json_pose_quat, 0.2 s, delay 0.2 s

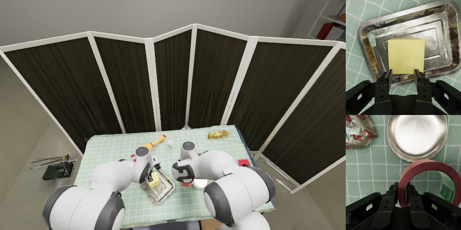R 425 -120 97, 1 0 -100, -100 -5 -1, 14. L 393 137 107, 0 1 -100, -89 -46 -1, 38. Camera -58 -17 1161, 70 -2 -71, -4 -100 0
{"right": {"position": [0.425, -0.120, 0.097], "rotation": [0.001, -0.725, 0.689, -0.004], "gripper": 0.014}, "left": {"position": [0.393, 0.137, 0.107], "rotation": [0.006, -0.853, 0.522, 0.002], "gripper": 0.038}}

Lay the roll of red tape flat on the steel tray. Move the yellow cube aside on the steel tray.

{"right": {"position": [0.428, -0.121, 0.099], "rotation": [0.003, -0.727, 0.687, -0.004], "gripper": 0.000}, "left": {"position": [0.401, 0.116, 0.107], "rotation": [0.001, -0.855, 0.519, 0.001], "gripper": 0.085}}
